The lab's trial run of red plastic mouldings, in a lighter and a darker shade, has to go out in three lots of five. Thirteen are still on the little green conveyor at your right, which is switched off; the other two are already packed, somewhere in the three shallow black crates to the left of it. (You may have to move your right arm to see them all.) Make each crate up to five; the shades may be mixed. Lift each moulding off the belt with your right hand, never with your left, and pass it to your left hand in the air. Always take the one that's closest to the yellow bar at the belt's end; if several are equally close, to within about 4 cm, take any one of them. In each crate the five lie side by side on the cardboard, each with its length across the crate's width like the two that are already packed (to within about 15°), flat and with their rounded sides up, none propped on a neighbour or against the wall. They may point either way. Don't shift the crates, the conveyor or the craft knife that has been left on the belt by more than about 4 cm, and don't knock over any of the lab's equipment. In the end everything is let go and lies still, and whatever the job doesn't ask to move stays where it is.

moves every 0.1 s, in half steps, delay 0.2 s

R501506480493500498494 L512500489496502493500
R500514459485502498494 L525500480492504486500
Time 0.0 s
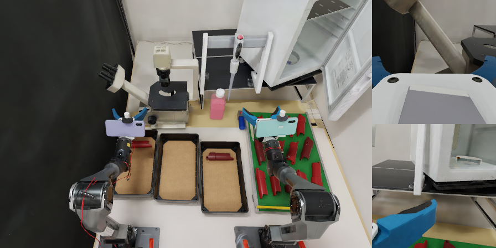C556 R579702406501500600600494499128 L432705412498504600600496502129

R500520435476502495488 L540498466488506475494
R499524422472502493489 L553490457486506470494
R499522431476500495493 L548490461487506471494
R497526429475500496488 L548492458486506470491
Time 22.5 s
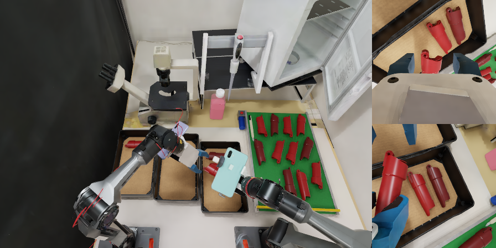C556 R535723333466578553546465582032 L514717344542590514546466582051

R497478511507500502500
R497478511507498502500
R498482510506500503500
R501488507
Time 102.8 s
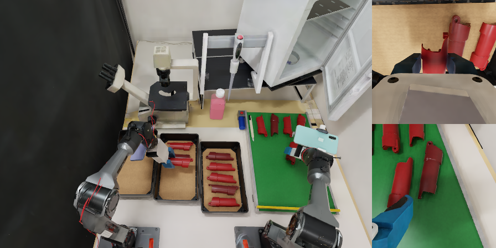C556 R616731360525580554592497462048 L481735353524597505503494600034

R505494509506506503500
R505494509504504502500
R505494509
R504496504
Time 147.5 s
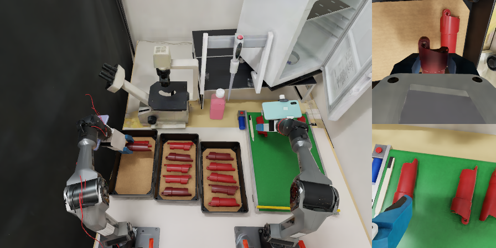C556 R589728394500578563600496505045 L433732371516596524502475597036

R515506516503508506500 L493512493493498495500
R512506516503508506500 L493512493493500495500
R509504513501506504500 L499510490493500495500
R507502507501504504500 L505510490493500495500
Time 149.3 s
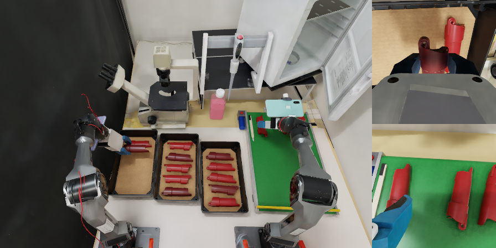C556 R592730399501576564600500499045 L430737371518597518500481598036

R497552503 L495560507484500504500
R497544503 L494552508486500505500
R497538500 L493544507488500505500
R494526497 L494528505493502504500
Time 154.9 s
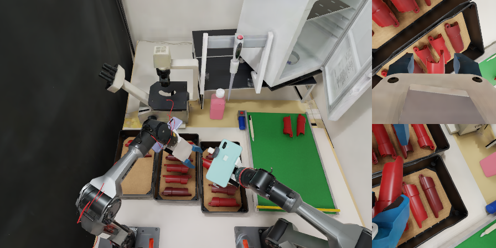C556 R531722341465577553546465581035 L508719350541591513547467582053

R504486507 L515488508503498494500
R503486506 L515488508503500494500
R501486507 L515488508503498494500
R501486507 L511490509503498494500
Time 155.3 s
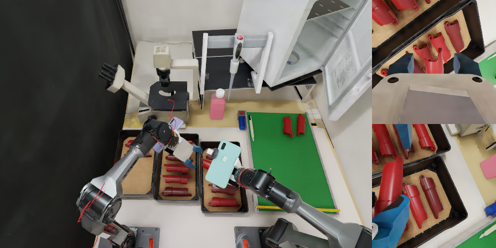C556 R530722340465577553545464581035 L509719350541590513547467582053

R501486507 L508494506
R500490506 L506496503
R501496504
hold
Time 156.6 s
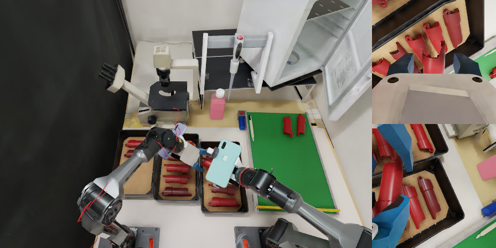C556 R531720341465576554545463581035 L518723348548587514539465585053

L507516496
L500514497
L497512497
L494510497500500503494
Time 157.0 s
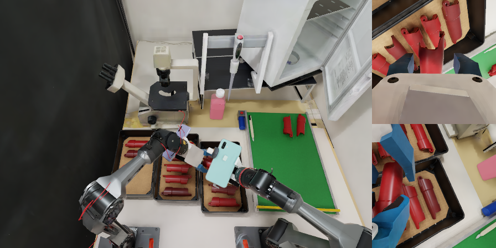C556 R531720341465576554545463581035 L521724347549586514538464585053

L494510497500500503494
L493510498500500503488
L493510498500500503488
L494508500500500503488
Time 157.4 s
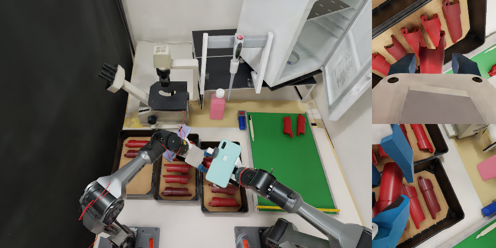C556 R531720341465576554545463581035 L522724347549586514538465586046

L496504501501500501488
L496502501501500501488
L496502501500500500488
L496502501500500500494
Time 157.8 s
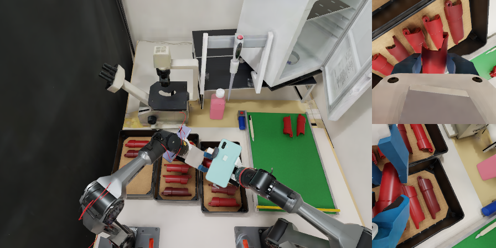C556 R531720341465576555545463581035 L521725347549586514538465586033

L496502501500500500494
R500500500501500501514 L497502500500500500494
R499500499500500500514 L497500500500500500504
R499500499500500500509 L500500500
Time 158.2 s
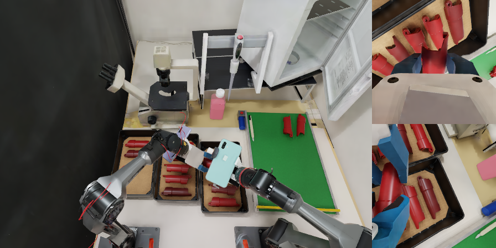C556 R531720341465576555545463581037 L521725347549586514538465586033

L503494503
L503494503
L503494503
R510490491 L501494501
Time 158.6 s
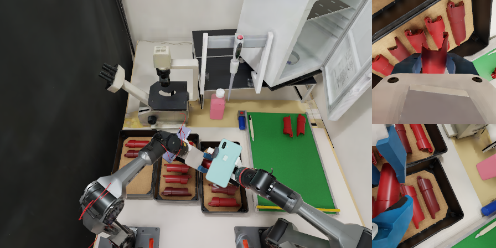C556 R531720341465576555545462581048 L521726346548587513538466586033

R521480481 L501494501
R540472479500504500500 L486494505501500501500
R556470478499510501500 L469494507501498501500
R560478494497518503500 L442494508503496503500
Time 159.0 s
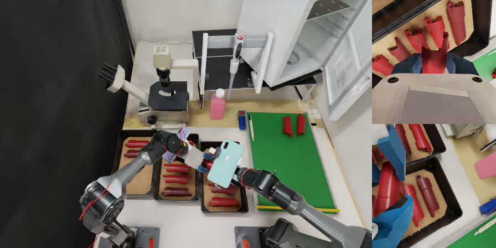C556 R533718340465575556546462580048 L521726347548587513538466586033

R562488511497526506500 L421496505503494506500
R553496519495526507500 L418502499500494508500
R551500523495526507500 L415504497500494508500
R550502528495528507500 L411508498500494508500
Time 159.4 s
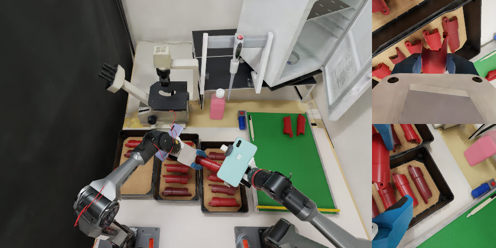C556 R542714341470575560555463574048 L512724350547586518535463586033

R550502530497528508500 L410508496500492508500
R551502537497530508500 L408510498497492508500
R551504540497530508500 L408510498497490508500
R547504539497528508500 L414512495497490508500
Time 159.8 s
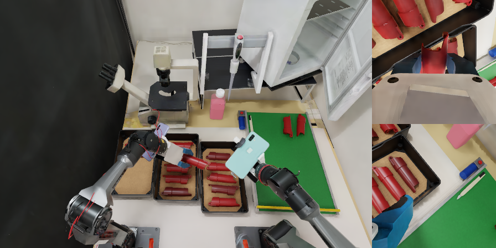C556 R552714345478575563568466564048 L498724352543588522532463587033

R551504543497530508500 L413512494497490508500
R555504548497532508500 L413514494494488508500
R552504545497530508500 L418514494494490508500
R555504548497530508500 L420516492494490508500
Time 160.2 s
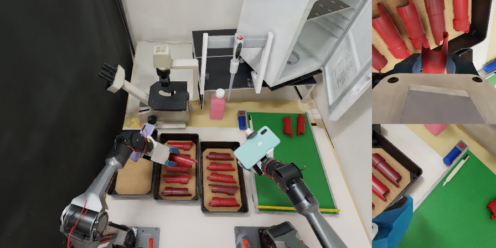C556 R562716351488575565580469551048 L484724354538589525526464589033

R559504552498530510500 L420518492493488507500
R557504550498528510500 L424518491493488507500
R559506552498528510500 L428518490491488505500
R562508552498528510500 L431518490491490505500
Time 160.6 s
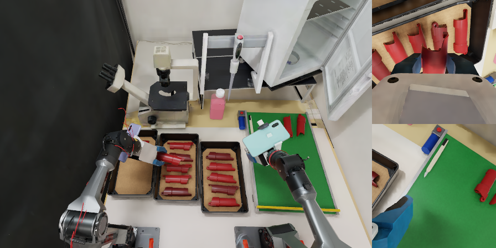C556 R572717358497577564589473536048 L470726356533591527520465592033

R564508555500528511500 L431518490490490504500
R567510555500528511500 L434520490490490504500
R567510558502526511500 L437522490489490502500
R570510558502526511500 L438524492489490502500
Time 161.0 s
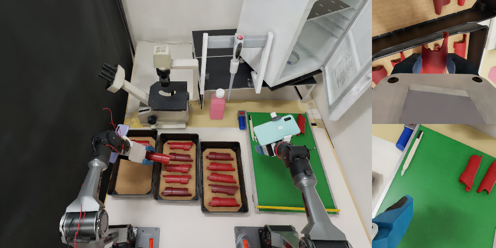C556 R584719366504578562595477521048 L458727357529592528514467593033

R548506543502516509500 L458520490489494502500
R548506543502516509500 L462518491489496502500
R552508547502518509500 L458518493489496500500
R564510555504520510500 L451520494487494498500
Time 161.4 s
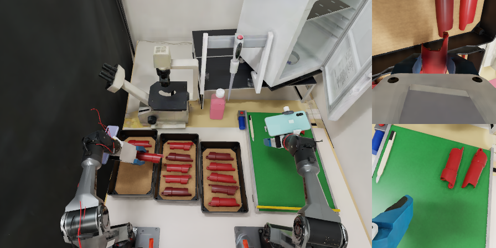C556 R594721373509578561598482509048 L449729358525593528508469595033

R549508542504516507500 L465518491489496500500
R549508542504514507500 L471516492489496500500
R555510548505516509500 L468516492489496500500
R564512552505518509500 L461518493490496498500
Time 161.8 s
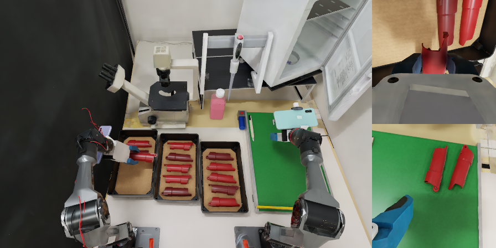C556 R603724379512579561599485499048 L441731358524594526505472596033

R549510542504514507500 L469518490490496498500
R542508537505512506500 L479516489490498498500
R538506533505510506500 L486514488490500498500
R537506531505510506500 L489512488492500497500
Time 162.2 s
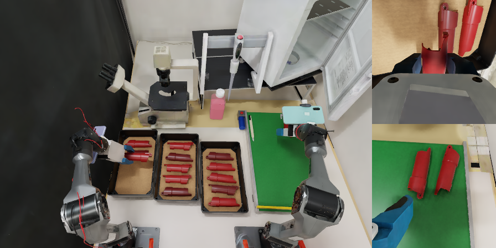C556 R612726386515578560599488491048 L435732359522594525501474597033

R531504528505508506500 L489512488492500497500
R525502524504506504500 L492510488493500498500
R520502519506504503500 L498510489493500498500
R519500518506504503500 L498510489493500498500
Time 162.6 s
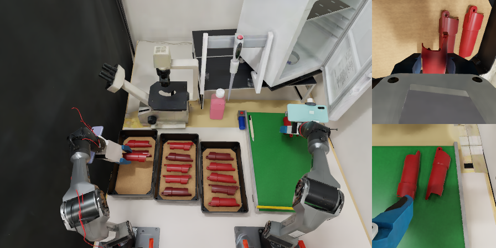C556 R617728389516578560599490486048 L432733359522594524500475597033

R518500516506504503500 L498510489493500498500
R516500518503506503500 L495510488492500497500
R516500518503506503500 L498510489492502497500
R514500515503504503500 L499510487493502498500
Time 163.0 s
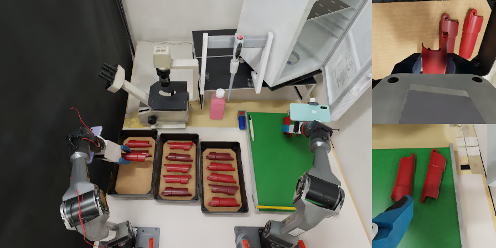C556 R620729391517577561598491484048 L431733359522595524499476597033

R511500509 L502508487493502498500
R508498506 L505508487493502498500
R505498506 L505508487493502498500
R503498506 L505508487493502498500
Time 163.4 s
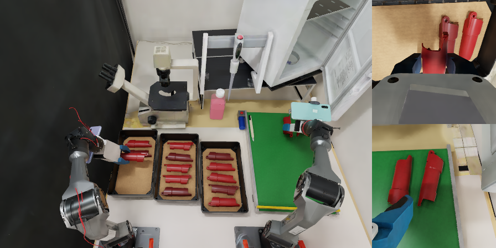C556 R621729392517577561598492483048 L430733359522595523499476597033

R503498506 L503506489
R503496506 L502504493
R503496503 L503502497
hold
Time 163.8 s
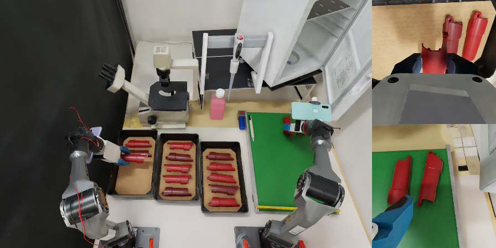C556 R622729393517577561598492483048 L431734358523595521500479598033

hold
hold
hold
R501518510 L499528501489500500500
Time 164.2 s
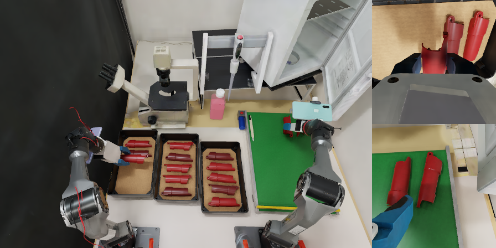C556 R622729393517577562598493482048 L431734358523595520500479598033

R503538521501502504500 L500554503477500499500
R503550527 L501570504475498499500
R500554527 L503572503477498499500
R501546521 L503560506482500501500
R498538518 L500548511484500501500
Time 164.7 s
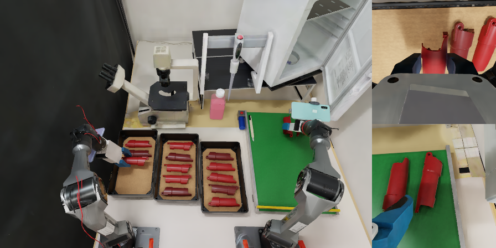C556 R623734397516577562598494481048 L430743357524597509500490600033

R495530513 L499536514489500502500
R494524511 L499528514491498502500
R493516507 L502516509
R491512505 L503510506
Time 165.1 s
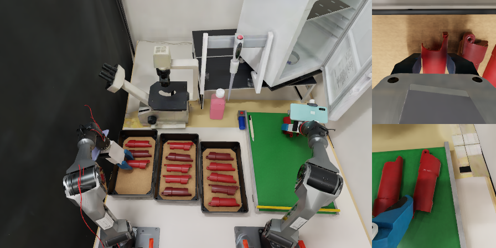C556 R624740399517577562598495480048 L430751358524597500500500600033

R491506502 L501504504
R490504501 L501502504
R490504501500498500494 L501500504500502500514
R490504501500498500494 L501500504501500501509
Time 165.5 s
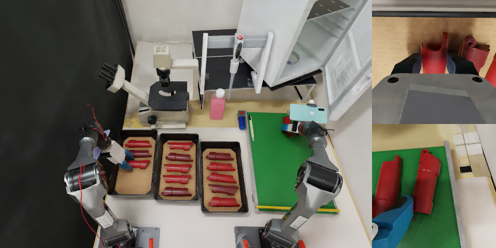C556 R624741400517577562598495480048 L431752358524597498499502600033

R492504500500498500488
R494504497497498500488
R497504497497500500488
R497502497499500501488
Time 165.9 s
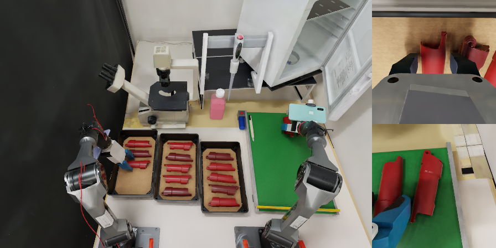C556 R624741400516576563598495481037 L431752359524597498499502600043

R499502496499500501494
R499502496499498499494
R498488489497500500494 L500486497506500500500
R495472480499500501504 L500472497510500499500
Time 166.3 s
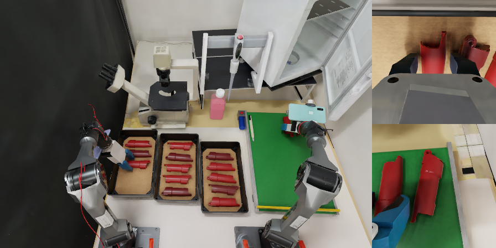C556 R623741400516576563598495481035 L431753359523597498499502600042

R489450464499498501500 L499446496520500501500
R483430455 L500426497527500500500
R470432449499494496500 L509420498530502497500
R458446443495492494500 L518420499530504497500
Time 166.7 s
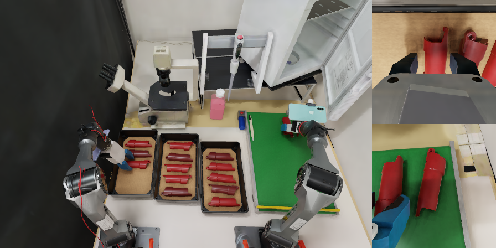C556 R621737397515577562598495483035 L431748358522597503500497600042

R457464450495492494500 L523436498524504497500
R444478451495490494500 L537450496519506497500
R438484451495488494500 L554458494514508498500
R431484446493486493500 L565460491513510496500
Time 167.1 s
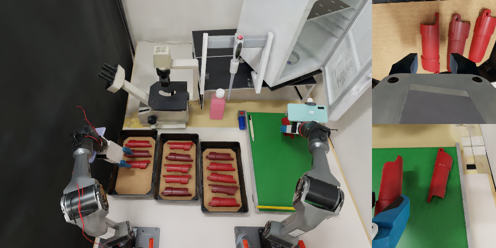C556 R615729390514578561599492487035 L433736357522596517502482598042

R452488463495490494500 L553470495509508498500
R452488463496488493500 L555474495507508496500
R446488460498486491500 L565476491507510496500
R437486449498482491500 L577472489509512495500
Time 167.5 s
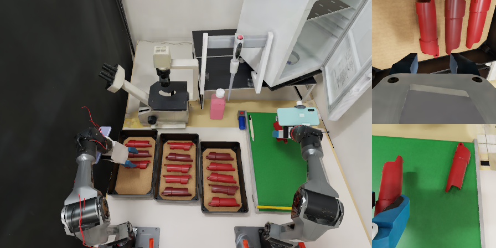C556 R605727383512579560599489495035 L440731356523595522508476597042

R455488463499488493500 L558478495507508496500
R455490463499486493500 L558478498507508496504
R446490460500484492500 L565476497507510496500
R434488449499478490500 L574474495509512495500
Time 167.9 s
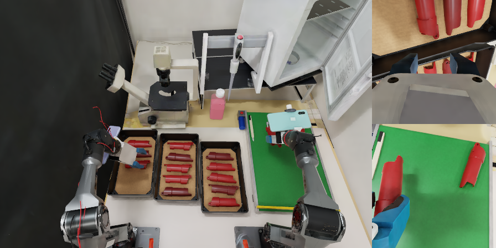C556 R596725376510580560599485504035 L450728354525594523515473595043

R455490463499484493500 L554480497506508495500
R455490463500484492500 L554480497506508495500
R448492458502480490500 L564480496506510495500
R436490451500476489500 L574474495507514493500
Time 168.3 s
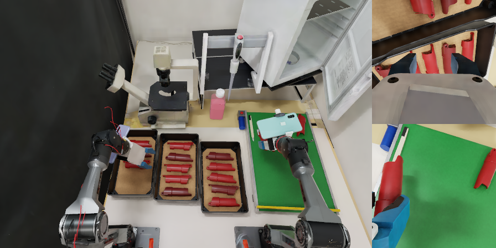C556 R586724370507580560597481514035 L460726352527593523521471593046

R434492449502472490500 L579474495507514493500
R434492449503470489500 L581472496506514492500
R441492454505472490500 L578470499506512492500
R440492452505472490500 L578472499506512492505
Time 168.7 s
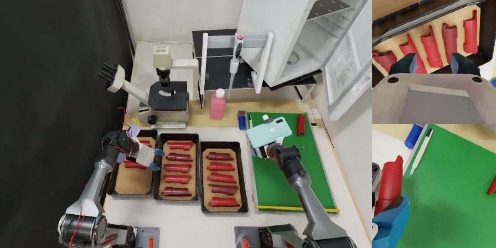C556 R575722363502579562593476528035 L471724350530593522529469591046

R438492451505470490500 L585474498503514492505
R449494460505472490500 L574480500502510493500
R448494458505470490500 L575484499502510493500
R444494457506468492500 L581486496499510493500
